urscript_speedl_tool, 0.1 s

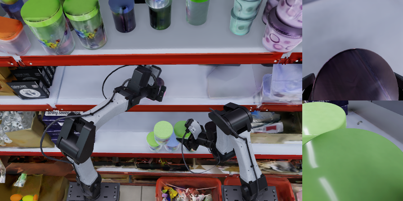R 80 1174 536, -76 42 49, 55 1 84, 74. L -45 969 670, 36 66 66, 87 0 -48, 98. Camera 1339, -5 85 52, 100 6 0

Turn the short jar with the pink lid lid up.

speedl(in_tool([-0.003, -0.001, 0.002, 0.00, 0.00, 0.00]), a=5) # right
rq_move(77) # right
speedl(in_tool([0.000, 0.000, 0.000, 0.00, 0.00, 0.00]), a=5) # left
rq_move(0) # left
